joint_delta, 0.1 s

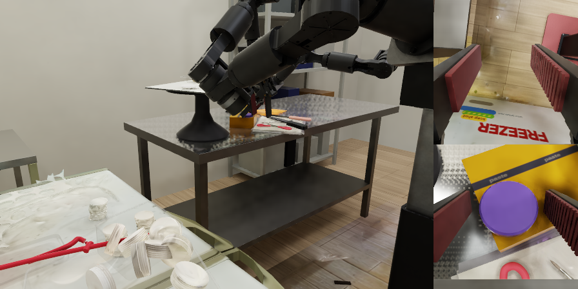R joints -39 79 93 -51 20 55 0, 832 -156 65, 64 20 -74, 29 -96 0, 71. L joints 22 79 -63 -88 -60 112 5, 454 134 170, 4 -23 -97, -98 -17 0, 49. Camera -324 926 394, 75 -59 -29, -62 -79 -1

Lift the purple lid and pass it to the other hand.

R501503501503492497506459 L500500500500500500500501
